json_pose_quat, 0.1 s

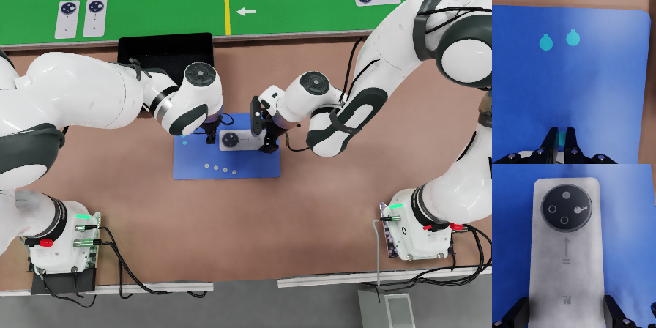R 257 -77 10, 0 33 -94, 100 1 0, 73. L 273 87 28, 2 2 -100, 100 2 2, 11. Camera -158 -8 1029, 31 -1 -95, -4 -100 0
{"right": {"position": [0.257, -0.077, 0.010], "rotation": [0.119, -0.695, -0.699, -0.119], "gripper": 0.073}, "left": {"position": [0.273, 0.087, 0.028], "rotation": [0.003, -0.699, -0.715, -0.014], "gripper": 0.011}}

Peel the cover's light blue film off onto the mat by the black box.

{"right": {"gripper": 0.060}, "left": {"position": [0.260, 0.136, 0.041], "rotation": [0.003, -0.708, -0.706, 0.000], "gripper": 0.000}}
